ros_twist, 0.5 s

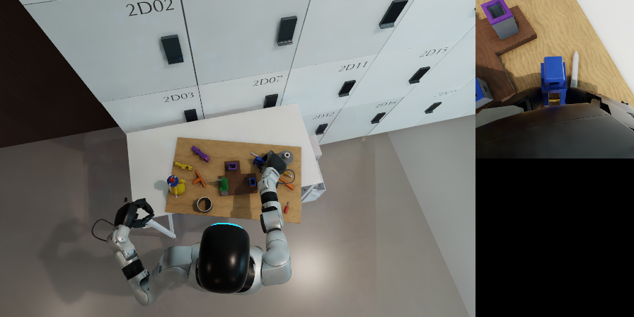R 420 -103 26, 25 59 -77, 93 -36 2, 23, tips -27 70 135, -27 99 127, -55 42 57. L 153 288 136, 21 -80 -56, 97 23 3, 0, tips 21 79 124, 27 87 122, 56 43 50. Camera -14 -21 1181, 36 2 -93, 8 -100 1

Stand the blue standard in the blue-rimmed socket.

right_twist: {linear: {x: -0.001, y: -0.017, z: 0.053}, angular: {x: -0.07, y: 0.01, z: 0.02}}
right_gripper: {position: 0.000}
right_thumb: {thumb_x: 0.000, thumb_y: 0.000, thumb_z: 0.000}
right_index: {index_x: 0.000, index_y: 0.000, index_z: 0.000}
right_middle: {middle_x: 0.000, middle_y: 0.000, middle_z: 0.000}
left_twist: {linear: {x: 0.052, y: -0.098, z: 0.031}, angular: {x: -0.09, y: -0.06, z: -0.27}}
left_gripper: {position: 0.013}
left_thumb: {thumb_x: 0.000, thumb_y: 0.000, thumb_z: 0.000}
left_index: {index_x: 0.000, index_y: 0.000, index_z: 0.000}
left_middle: {middle_x: 0.000, middle_y: 0.000, middle_z: 0.000}
